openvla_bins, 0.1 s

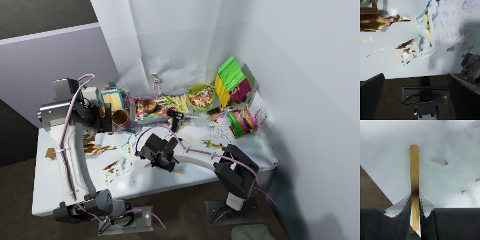R -59 224 893, -29 46 84, 26 -80 53, 9. L -298 38 709, -3 8 100, 99 -10 4, 87. Camera 920, -1 -53 -85

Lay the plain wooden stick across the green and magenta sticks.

150 123 131 129 129 131 0 128 128 128 128 128 128 255
